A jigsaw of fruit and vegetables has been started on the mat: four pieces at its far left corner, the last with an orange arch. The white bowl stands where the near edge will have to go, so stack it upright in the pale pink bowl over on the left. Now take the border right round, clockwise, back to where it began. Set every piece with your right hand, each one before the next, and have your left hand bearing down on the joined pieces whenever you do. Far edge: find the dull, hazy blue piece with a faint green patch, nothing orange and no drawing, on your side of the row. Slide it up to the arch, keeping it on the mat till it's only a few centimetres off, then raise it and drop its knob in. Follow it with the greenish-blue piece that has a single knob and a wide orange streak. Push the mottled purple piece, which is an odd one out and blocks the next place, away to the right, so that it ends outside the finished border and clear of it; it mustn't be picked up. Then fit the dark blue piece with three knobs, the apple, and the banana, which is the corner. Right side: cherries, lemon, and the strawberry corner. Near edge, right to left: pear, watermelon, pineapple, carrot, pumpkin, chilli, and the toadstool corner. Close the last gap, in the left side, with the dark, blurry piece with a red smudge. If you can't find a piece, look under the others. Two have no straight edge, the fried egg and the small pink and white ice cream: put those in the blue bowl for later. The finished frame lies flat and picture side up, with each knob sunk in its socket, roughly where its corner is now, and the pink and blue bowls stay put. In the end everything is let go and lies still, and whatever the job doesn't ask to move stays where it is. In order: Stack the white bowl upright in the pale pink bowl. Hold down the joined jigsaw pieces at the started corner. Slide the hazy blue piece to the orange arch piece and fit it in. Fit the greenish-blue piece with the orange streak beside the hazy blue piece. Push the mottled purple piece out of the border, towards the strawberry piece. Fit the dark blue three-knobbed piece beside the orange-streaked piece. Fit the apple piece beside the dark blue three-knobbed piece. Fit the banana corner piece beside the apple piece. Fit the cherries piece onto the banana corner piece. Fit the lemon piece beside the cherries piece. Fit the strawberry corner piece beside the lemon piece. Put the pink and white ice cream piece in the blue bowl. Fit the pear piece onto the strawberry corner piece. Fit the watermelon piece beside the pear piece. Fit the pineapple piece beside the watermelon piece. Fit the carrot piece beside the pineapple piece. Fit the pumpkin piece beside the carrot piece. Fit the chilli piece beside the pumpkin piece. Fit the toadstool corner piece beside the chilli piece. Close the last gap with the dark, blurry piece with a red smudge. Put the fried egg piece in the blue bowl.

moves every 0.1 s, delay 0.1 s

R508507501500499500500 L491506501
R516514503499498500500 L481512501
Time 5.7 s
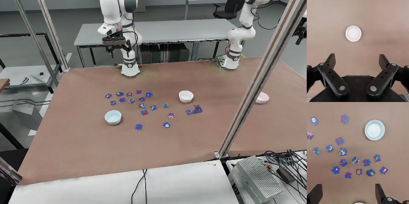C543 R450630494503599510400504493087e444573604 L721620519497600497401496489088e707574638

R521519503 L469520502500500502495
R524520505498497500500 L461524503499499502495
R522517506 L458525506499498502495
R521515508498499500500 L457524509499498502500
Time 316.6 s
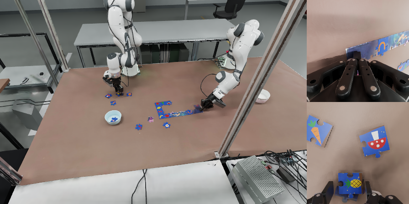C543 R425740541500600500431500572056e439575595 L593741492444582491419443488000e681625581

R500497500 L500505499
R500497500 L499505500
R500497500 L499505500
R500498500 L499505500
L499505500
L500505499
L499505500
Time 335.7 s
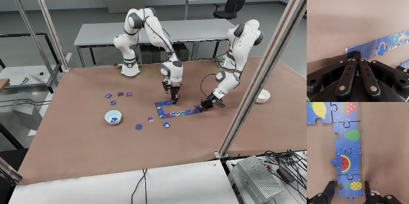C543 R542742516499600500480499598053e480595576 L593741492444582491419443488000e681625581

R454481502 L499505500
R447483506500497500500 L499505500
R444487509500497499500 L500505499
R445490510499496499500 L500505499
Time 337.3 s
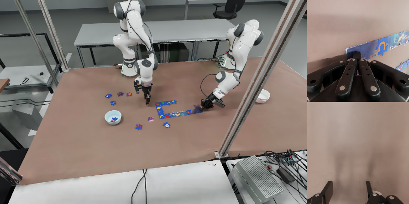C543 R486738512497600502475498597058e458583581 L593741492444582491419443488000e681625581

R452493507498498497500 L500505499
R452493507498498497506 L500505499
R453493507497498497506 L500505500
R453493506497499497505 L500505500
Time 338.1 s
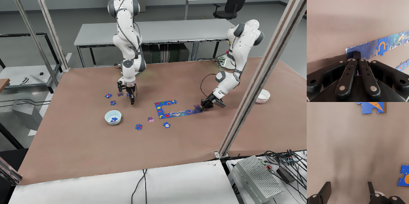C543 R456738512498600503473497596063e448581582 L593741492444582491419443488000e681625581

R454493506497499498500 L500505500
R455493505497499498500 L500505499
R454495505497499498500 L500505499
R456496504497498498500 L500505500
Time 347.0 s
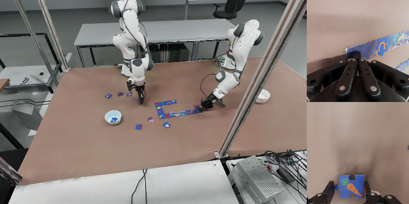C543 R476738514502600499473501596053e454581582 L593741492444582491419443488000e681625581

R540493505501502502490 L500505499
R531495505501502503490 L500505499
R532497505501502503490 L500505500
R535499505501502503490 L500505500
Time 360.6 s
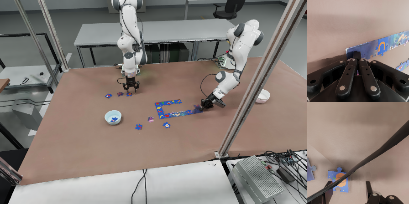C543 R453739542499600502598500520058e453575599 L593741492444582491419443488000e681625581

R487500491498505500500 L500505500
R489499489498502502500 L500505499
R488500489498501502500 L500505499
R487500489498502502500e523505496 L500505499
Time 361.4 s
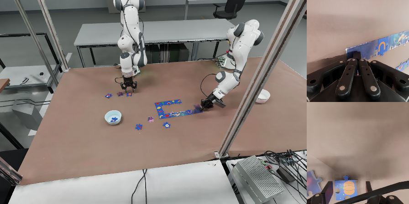C543 R448740544502600502599498510058e456575598 L593741492444582491419443488000e681625581

R496498484 L500505499
R496498483 L500505500
R496497483 L500505499
R495497483 L500505500
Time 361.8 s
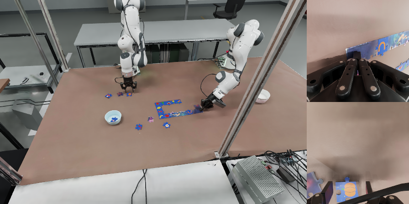C543 R448740544501600502600499510058e457576598 L593741492444582491419443488000e681625581

R495498484 L500505500
R496499489 L500505499
R498500494 L500505499
L500505499
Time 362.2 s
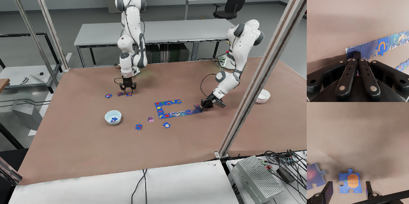C543 R447739541500600500599500511058e459576597 L593741492444582491419443488000e681625581

R502500502 L500505500
R503500502 L500505500
R503500502 L500505499
R503500501 L500505499
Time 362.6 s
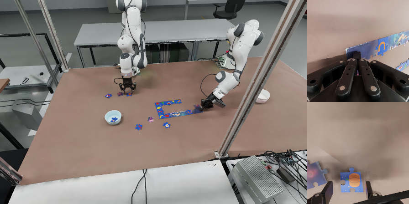C543 R446740540499600500599501511058e461577597 L593741492444582491419443488000e681625581

R502499501 L500505499
R502499500 L500505499
R502499500 L500505499
R502499500 L500505499
R502499500 L500505499
R502499500 L500505499
L500505500
R502499500 L500505499
R502499501 L500505499
R502499501 L500505499
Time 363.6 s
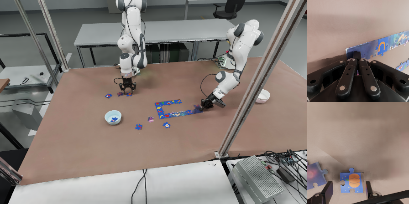C543 R446740540499600500599500511058e460577597 L593741492444582491419443488000e681625581

R502500501 L500505499
R502502501 L500505500
R502504501 L500505499
R501506501 L500505499
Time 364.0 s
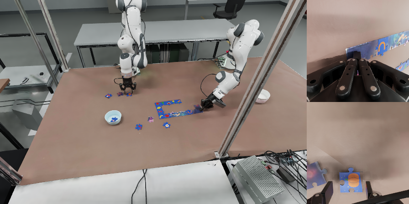C543 R447740540500600500599500511058e460577597 L593741492444582491419443488000e681625581

R498507500 L500505499
R495508498 L500505500
R492508498 L500505500
R490508498 L500505500
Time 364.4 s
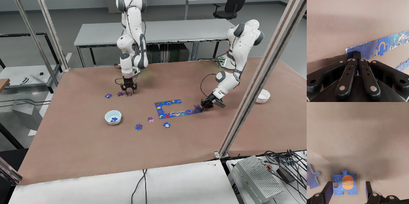C543 R449741541503600500599497511058e461577596 L593741492444582491419443488000e681625581

R489508499500500504500 L500505499
R489509499501500504500 L500505499
R489509499501500505500 L500505500
R488508499501499505500 L500505499
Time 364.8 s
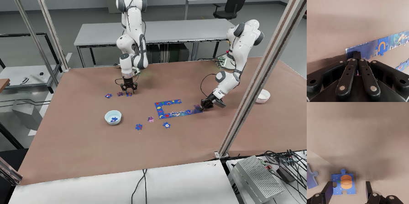C543 R450741540504600500599496510058e461577595 L593741492444582491419443488000e681625581

R488508500501499504500 L500505499
R488508500501500504500e520509492 L500505499
R489508500501500504500e520508492 L500505499
R490507500501499504500 L500505500
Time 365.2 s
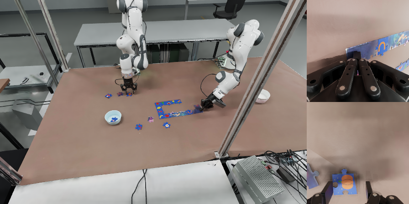C543 R449741540503600499599497510058e463578595 L593741492444582491419443488000e681625581

R494506500501499503500 L500505500
R497503501 L500505499
L500505499
L500505499
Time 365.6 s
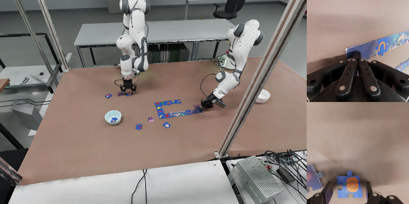C543 R446743540499600501599501511058e467580593 L593741492444582491419443488000e681625581

R502498500 L500505500
R502498500 L500505499
R502498500 L500505499
R502498500 L500505500
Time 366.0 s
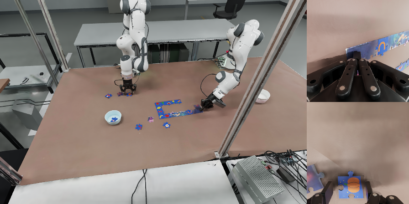C543 R446744540499600501599501511058e468580593 L593741492444582491419443488000e681625581

R502498500 L500505499
R503498500 L500505499
R503498500 L500505499
R503498500 L500505499
R502498500 L500505499
R501498501 L500505499
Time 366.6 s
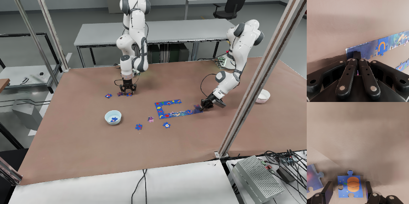C543 R446743540499600500599501511058e467580593 L593741492444582491419443488000e681625581

L500505499
R499500502 L500505499
R499500503 L500505500
R499501503 L500505499
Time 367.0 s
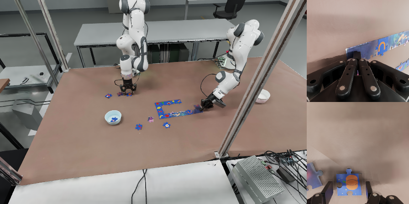C543 R447743540500600500599500511058e466579593 L593741492444582491419443488000e681625581

R499501503 L500505499
R499501503 L500505499
R499500502 L500505500
L500505499
L500505499
L500505500
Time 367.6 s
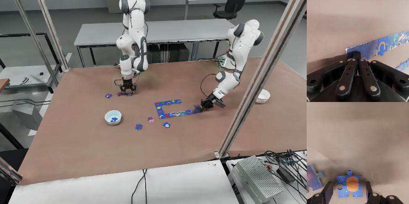C543 R447743540500600500599500510058e466579593 L593741492444582491419443488000e681625581

L500505499
L500505499
L500505500
R500500500500500501495 L500505499
R501500500500500501495 L500505499
R501500500500500500493 L500505500
L500505499
R500500501500500500495 L500505499
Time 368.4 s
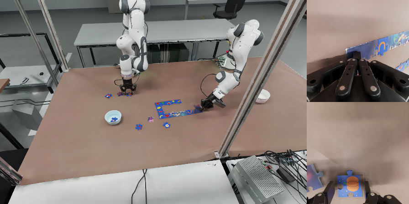C543 R447743540500600500599500511051e466579593 L593741492444582491419443488000e681625581

L500505499
R500500501500500500495 L500505500
L500505500
R500500500500500500495e505501501 L500505500
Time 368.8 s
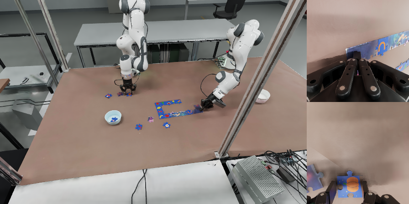C543 R447743540500600500599500511046e466579593 L593741492444582491419443488000e681625581

Re506502501 L500505500
R500500500500500500489 L500505499
R501501500500500500491 L500505500
R500502500500501500492 L500505499
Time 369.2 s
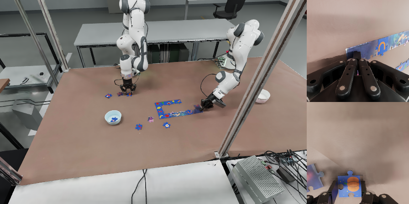C543 R447743540500600500599500511038e466579594 L593741492444582491419443488000e681625581

R500502500 L500505500
R500502500 L500505499
R500502500 L500505499
R500502500 L500505499
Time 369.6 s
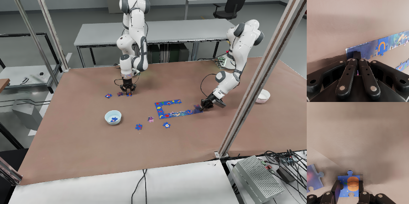C543 R447743540500600500599500510033e467579594 L593741492444582491419443488000e681625581

R500502500 L500505499
R500502500 L500505499
L500505499
L500505499
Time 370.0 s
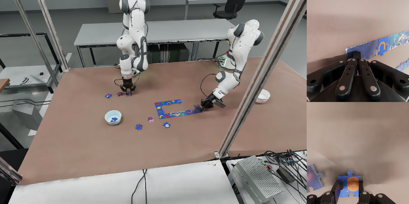C543 R447743540501600499599499510033e467579594 L593741492444582491419443488000e681625581

L500505499
R500499499 L500505500
R500496499 L500505499
R500496499 L500505500
R499496499 L500505499
R497497499500501502526 L500505500
R496497499500501502526 L500505500
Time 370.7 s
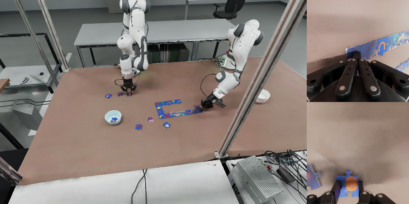C543 R448742541501600501599499512034e467579595 L593741492444582491419443488000e681625581

R495497499500501502524 L500505500
R495497499499501501511 L500505500
R496498500 L500505499
R497498500 L500505499
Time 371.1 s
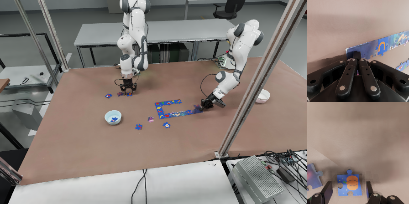C543 R447742540500600501599500511059e467579595 L593741492444582491419443488000e681625581

R498498499 L500505500
R499498498 L500505500
R500498498 L500505500
R501498499 L500505500
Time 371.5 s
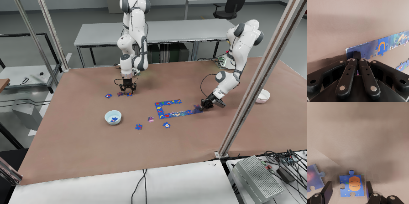C543 R446742541499600501599501511059e467579595 L593741492444582491419443488000e681625581

R502498499 L500505499
R503499500 L500505499
R503499500 L500505500
L500505499
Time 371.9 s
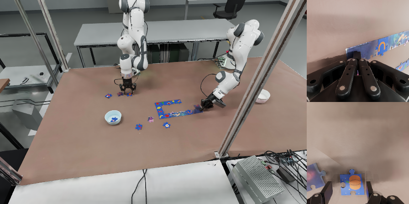C543 R446741540500600500599500511059e466579595 L593741492444582491419443488000e681625581

L500505500
L500505499
L500505499
L500505499
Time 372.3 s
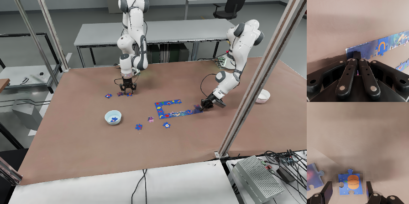C543 R447741540501600500599499511059e465578595 L593741492444582491419443488000e681625581

R498501500 L500505499
R498501500 L500505500
R498501500 L500505499
R498501500 L500505500
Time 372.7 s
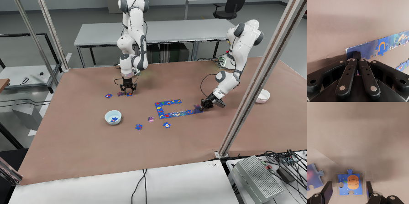C543 R447741540501600500599499511059e465578595 L593741492444582491419443488000e681625581

L500505499
L500505499
L500505499
L500505500
L500505500
L500505499
L500505499
L500505500
L500505499
R499488496 L500505500
R499475492 L500505499
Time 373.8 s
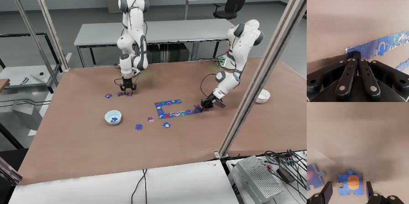C543 R447741540500600500599500512059e465578596 L593741492444582491419443488000e681625581

R502465489e504490545 L500505499
R512459491501502498500e521494556 L500505500
R518461494502502497500e529498555 L500505499
R516462491e536503552 L500505500
